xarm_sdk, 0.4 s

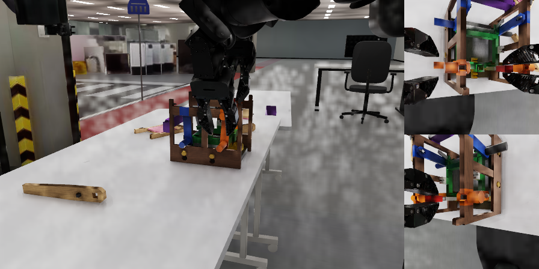R 345 -55 172, 0 50 -87, -100 4 2, 12. L 353 81 117, -2 -48 -87, -100 3 0, 35. Camera 174 842 318, 27 -92 -27, -96 -28 0
right.set_servo_cartesian([345.3, -54.9, 172.2, 178.9, 29.7, -92.8])
right.set_gripper_position(103)
left.set_servo_cartesian([352.7, 81.3, 117.3, 180.0, -29.0, -92.0])
left.set_gripper_position(312)

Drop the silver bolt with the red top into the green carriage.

right.set_servo_cartesian([344.5, -50.8, 165.8, 179.3, 30.0, -92.1])
right.set_gripper_position(0)
left.set_servo_cartesian([352.7, 81.3, 117.2, 179.9, -28.9, -91.9])
left.set_gripper_position(314)
